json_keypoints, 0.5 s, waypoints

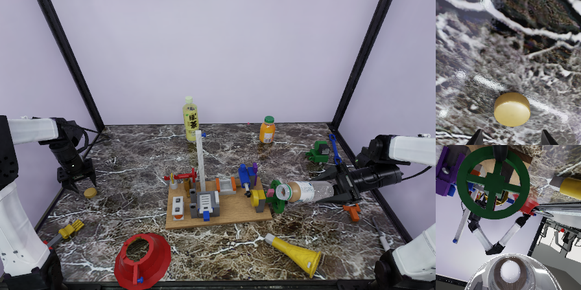R 209 -268 158, -2 94 -35, -92 -15 -35, 52. L 326 457 42, -3 -1 -100, 49 -87 0, 53. Camera -171 -6 653, 76 1 -65, 0 -100 -1
{"right": {"points": [211.9, -380.5, 200.0, 242.3, -262.6, 170.5, 176.2, -273.7, 145.3]}, "left": {"points": [329.1, 458.0, 162.1, 343.6, 424.9, 42.0, 308.0, 488.9, 42.4]}}

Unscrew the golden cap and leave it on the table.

{"right": {"points": [215.6, -375.5, 203.9, 240.1, -258.4, 172.1, 184.7, -268.6, 149.5]}, "left": {"points": [326.0, 452.6, 171.2, 345.0, 419.5, 51.6, 310.2, 484.4, 50.8]}}
